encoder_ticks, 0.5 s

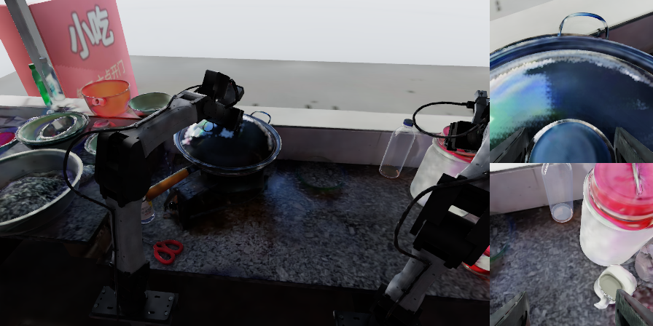R joints -39 85 102 -63 -22 -20, 329 -499 358, 74 -13 -66, -17 -98 -1, 59. L joints -24 104 104 -35 -6 3, 488 114 310, 79 -23 -56, -35 -93 -10, 58. Camera -328 -14 751, 79 8 -60, 11 -99 0
1600,3015,3211,1336,1802,1819,59,1776,3227,3233,1649,1979,2081,58

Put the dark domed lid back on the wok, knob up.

1600,3015,3211,1336,1802,1819,60,1803,3199,3108,1838,2005,2099,20
